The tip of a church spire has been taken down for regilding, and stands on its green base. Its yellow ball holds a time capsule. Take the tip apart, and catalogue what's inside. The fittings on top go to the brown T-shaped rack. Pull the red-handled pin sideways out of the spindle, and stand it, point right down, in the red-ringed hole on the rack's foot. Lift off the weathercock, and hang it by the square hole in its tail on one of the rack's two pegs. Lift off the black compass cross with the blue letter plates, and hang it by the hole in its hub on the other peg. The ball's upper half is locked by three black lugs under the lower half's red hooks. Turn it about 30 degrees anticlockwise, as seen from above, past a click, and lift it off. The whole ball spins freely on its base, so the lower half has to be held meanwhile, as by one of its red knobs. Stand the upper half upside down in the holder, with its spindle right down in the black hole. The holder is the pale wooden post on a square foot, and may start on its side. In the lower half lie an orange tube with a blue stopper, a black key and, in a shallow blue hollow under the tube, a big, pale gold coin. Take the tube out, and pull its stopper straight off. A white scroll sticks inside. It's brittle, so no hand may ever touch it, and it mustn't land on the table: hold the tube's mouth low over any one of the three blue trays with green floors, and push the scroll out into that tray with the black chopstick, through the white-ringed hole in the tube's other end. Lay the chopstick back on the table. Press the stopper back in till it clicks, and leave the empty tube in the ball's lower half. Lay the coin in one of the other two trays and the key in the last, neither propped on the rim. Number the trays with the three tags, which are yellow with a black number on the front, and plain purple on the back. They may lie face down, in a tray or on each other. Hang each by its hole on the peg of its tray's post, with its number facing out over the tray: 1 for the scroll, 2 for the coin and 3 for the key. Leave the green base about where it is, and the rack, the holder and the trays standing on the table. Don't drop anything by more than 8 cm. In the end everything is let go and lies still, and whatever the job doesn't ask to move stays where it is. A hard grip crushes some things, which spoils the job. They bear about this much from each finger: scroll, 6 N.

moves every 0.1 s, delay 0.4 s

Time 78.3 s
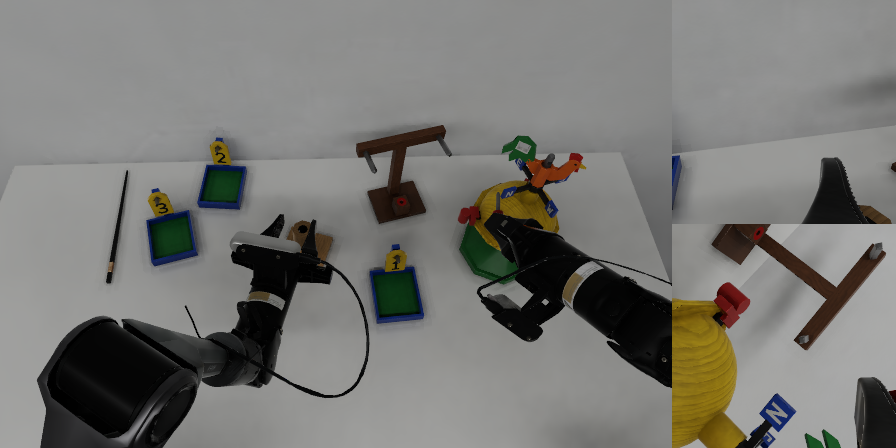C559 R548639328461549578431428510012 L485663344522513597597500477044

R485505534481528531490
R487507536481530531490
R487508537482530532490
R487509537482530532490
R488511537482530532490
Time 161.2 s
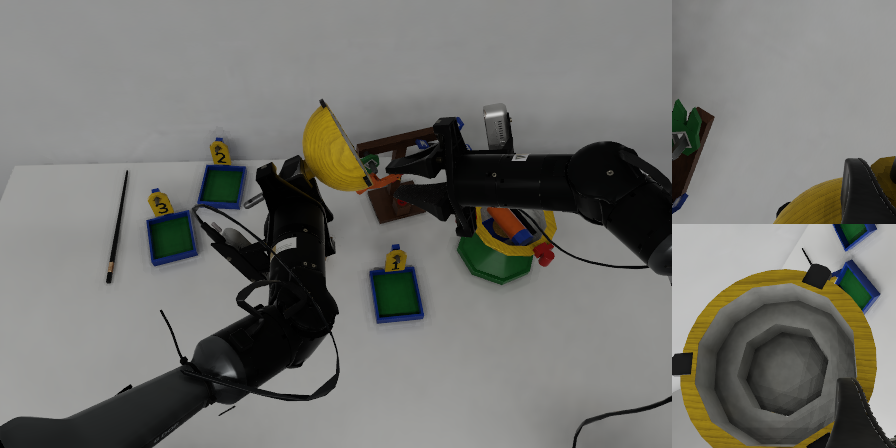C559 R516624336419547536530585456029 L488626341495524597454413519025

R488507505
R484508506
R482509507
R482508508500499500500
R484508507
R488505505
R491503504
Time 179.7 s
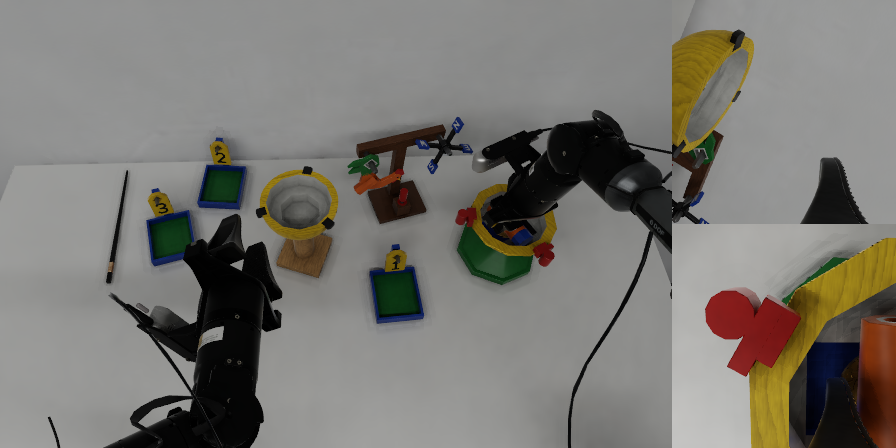C559 R566671349491599514587501549038 L473625318495523597455413519045

hold
R500500500500500499462 L500500500500500500493
R500500500500500499462 L500500500500500500493
R500500500500500500475
R501500501500500500475
R502500501500500500475
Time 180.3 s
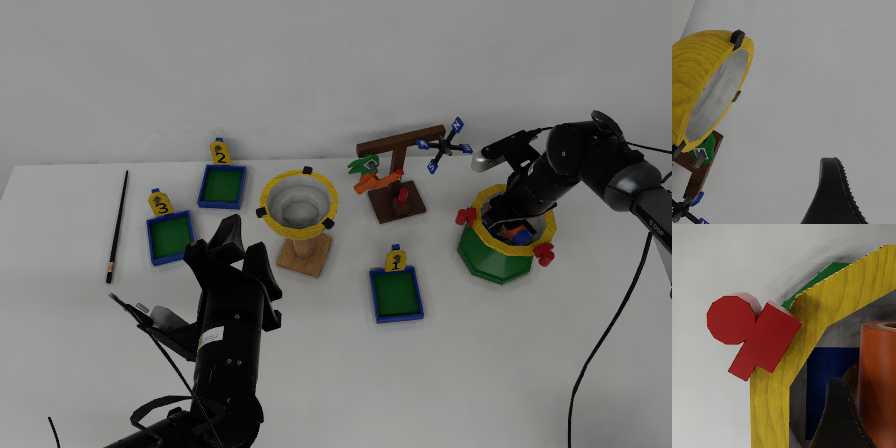C559 R566671350491598515587500550032 L473625318495523597455413519043

hold
R501494501 L509498501501504503500
R500489500500500499490 L519495503503508505500
R500477498500501500490 L540491504506515510500
R499467497501503501490 L557488504509522514500
R497455485503508507490 L573488500511527518500
R494447474506514512490 L580490495512530521500
R488444456507521520490 L583494488513531522500
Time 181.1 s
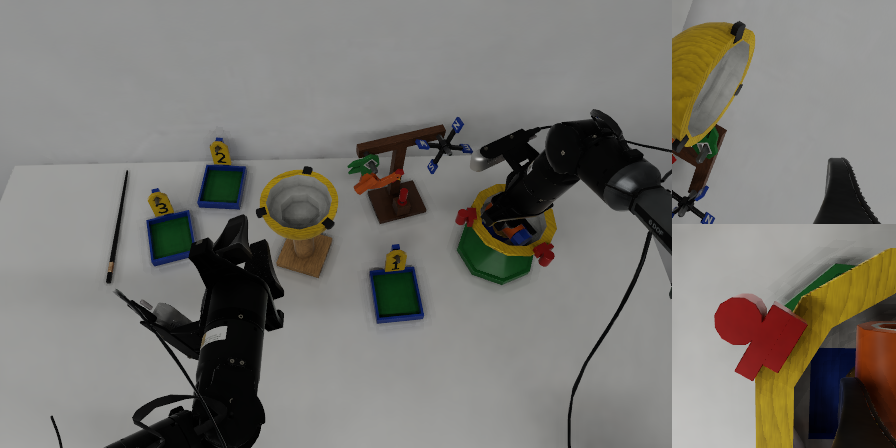C559 R565670350491598515587500550027 L476625318499522598458411520038

R484446443508526526490 L583498483513531522500
R484453438507528529490 L581504478513531523500
R485459438507529531490 L579508474514531523500
R489471452505524526490 L575514468514531523500
R492480465504519520490 L572518464515531523500
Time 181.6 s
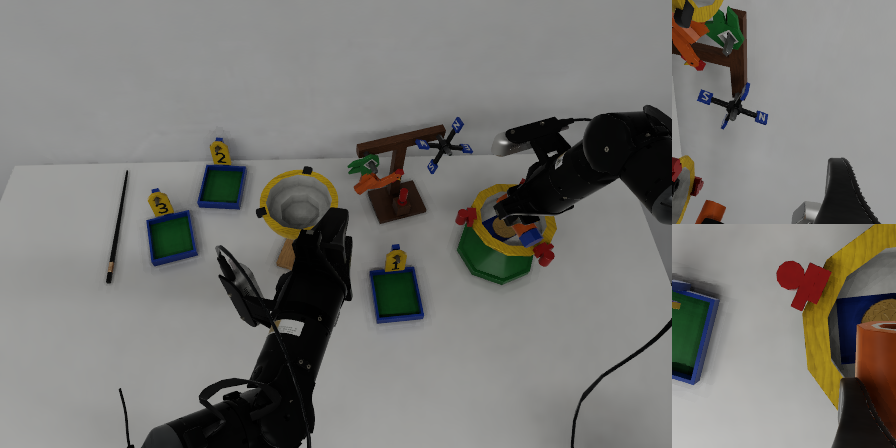C559 R563653339480596522593511536027 L505623318532514594491402517038

R496488483503511511490 L565521462514529523500
R499493494502506506490 L559523461514528522500
R500495500502502503490 L544519468512522517500
R500496501 L531514476509516512500
R500496501 L518505486506509506500
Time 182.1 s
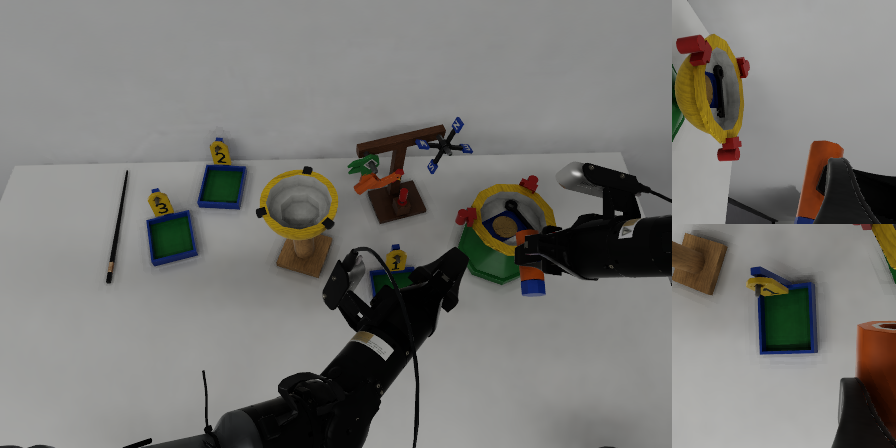C559 R558640318460584536591540508027 L533629310562516577525403500038

R501496501 L510499493504504502500
R501496501 L505496497
R500498501 L504495498
L504495499
L504494499
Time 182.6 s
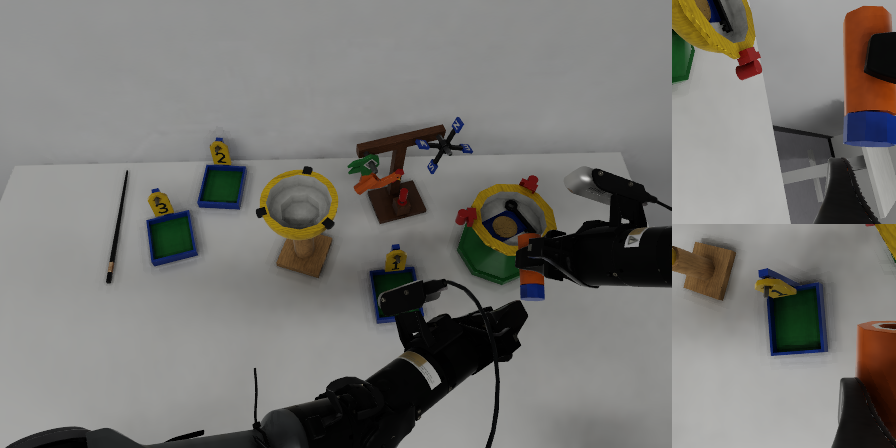C559 R558639316458582539590544504027 L550639299577525558545413479038

L503495499
L502496500
L501498500
hold
hold
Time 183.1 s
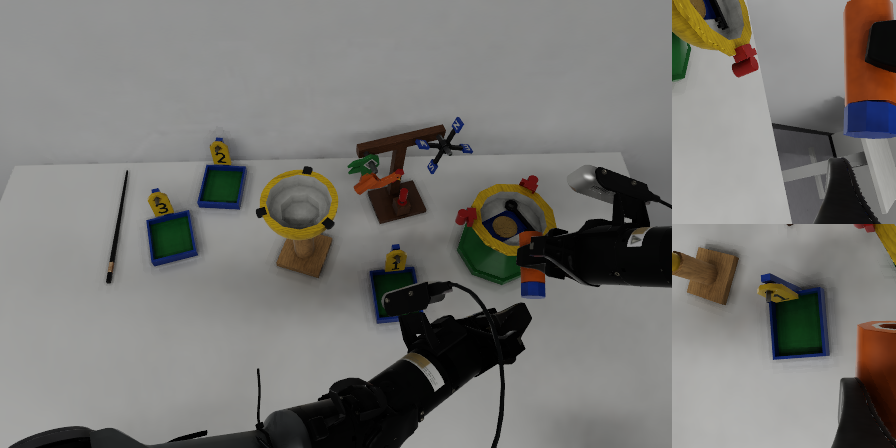C559 R558638316458582540590544504027 L551638298578525558545413477038

hold
hold
hold
L501500503
L502501506
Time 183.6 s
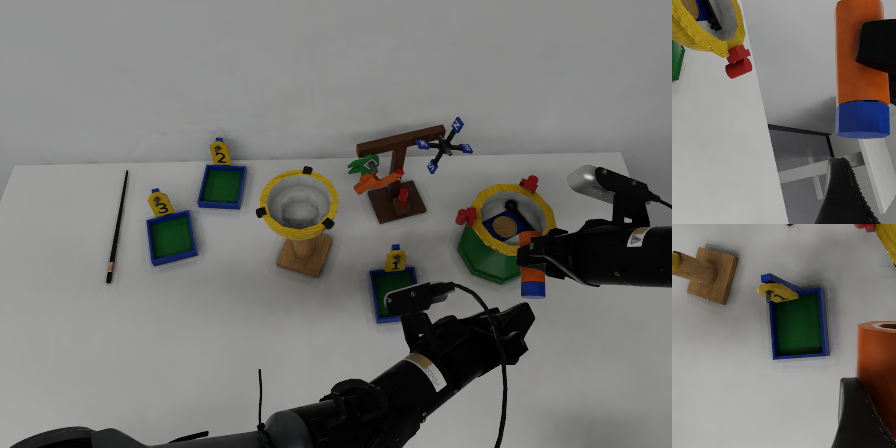C559 R558638316458582540590544504027 L551638298578524558544413476038

L507502508
L510503511501499500500
L513505513
L515506514502500500500
L514505515
L513504514
L510502512501499499500
L507501509
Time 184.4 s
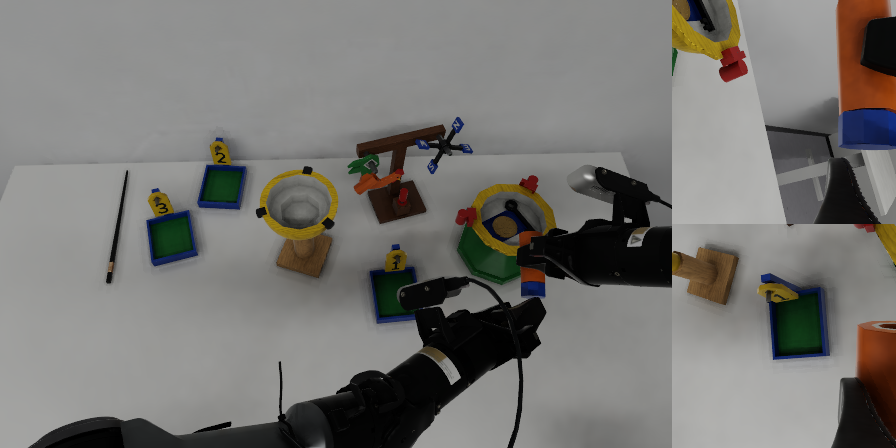C559 R558638316458582540590544504027 L556639301578523558544414475038

L503501507
L500500505
L498499504
L498499504
L498499504
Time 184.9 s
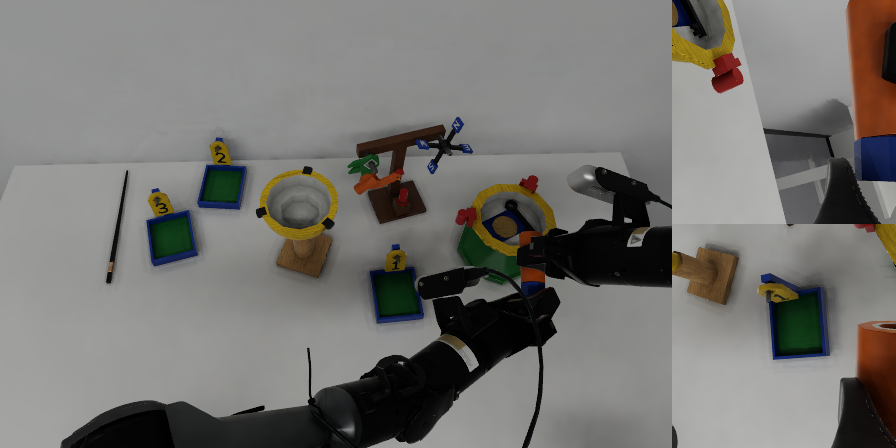C559 R558638316458582540590544504027 L561641305578522558544414473038

L498499504
L498499503
L499499502
hold
hold
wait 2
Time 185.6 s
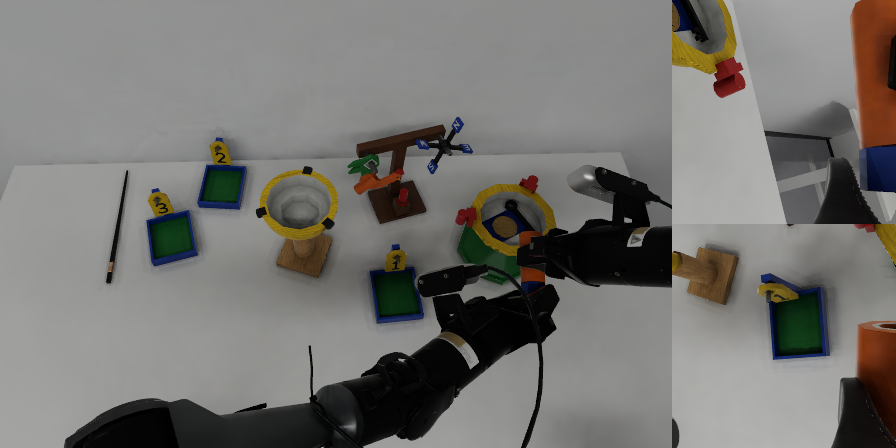C559 R558638316458582540590544504027 L561641306578522559544414473038

L500499500500500500462
L500500500500500500462
L499500500500500500474
L499500500500500500474
L499500500500500500474
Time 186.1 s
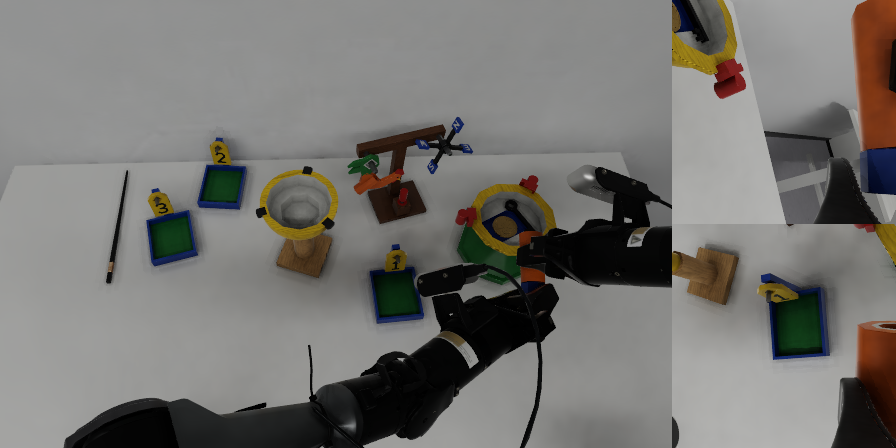C559 R558638316458581540590544504027 L561641306578522559544414474032

R501499500 L500502498500501501490
R501498502501501500490 L501504495
R502497504 L502506493499502502490
R502495506503501500490 L502508491499503503490
R503493508504502500490 L503510489499503504490
R504491510505503500490 L504512486498504504490
R504489513506503500490 L504515483498505505490
R505487515507504500490 L505517480498505506490
R506486517508504500490 L506519478498506507490
R506484519509504500490 L506521476497507507490
R506484519510504500490 L507522475497507507490
R507483519510504500490 L507522474496507507490
R507483520510504500490 L507522474497507508490
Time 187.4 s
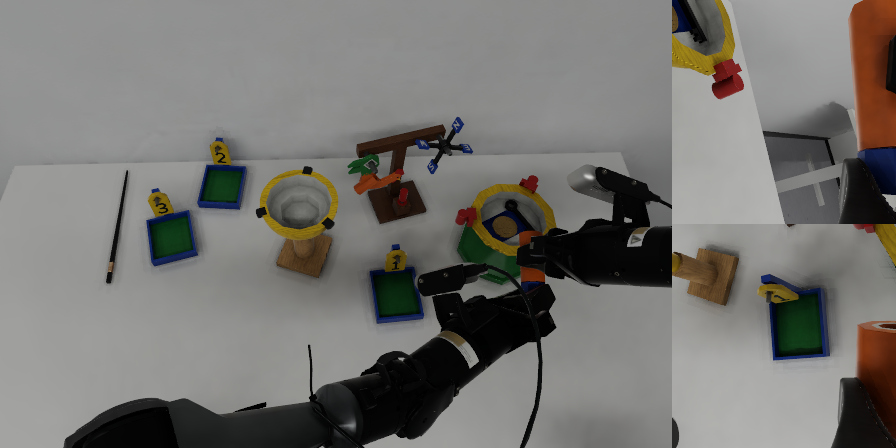C559 R558638317458581540590544504027 L561641306578522559544414473026

R506484519510504500490 L507522474497507508490
R504486514507503500490 L505521478497506507490
R502493507503502500490 L502516487498504505490
R501496503 L501510493499502503490
R501498502 L501506495
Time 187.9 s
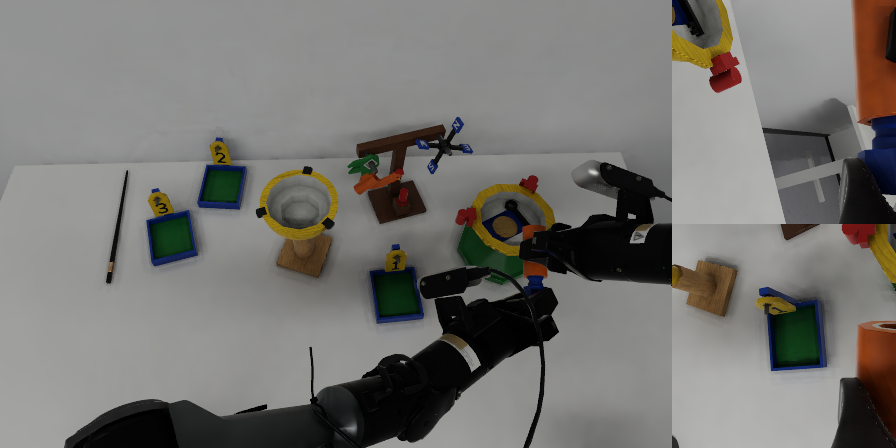C559 R559637318459580543590544504027 L561641305579522558544414473026

L501503497
L500502499
hold
hold
hold
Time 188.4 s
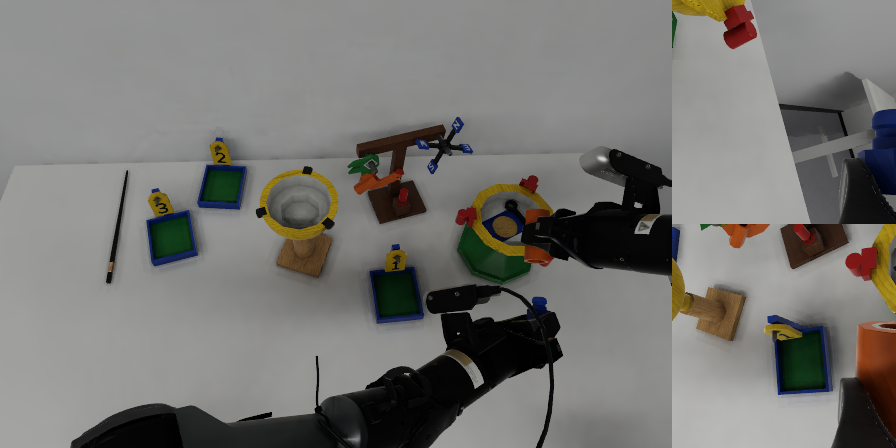C559 R559634322459577549589545504027 L563646299580529552548416473026

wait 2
R507504508503500497490 L501505503502502504490
R513507516506501493490 L503510505505504508490
R527512533513501484490 L504523510509509517490
R539517546518501476490 L504532514513513524490
R545518553522499470490 L500540519515516531490
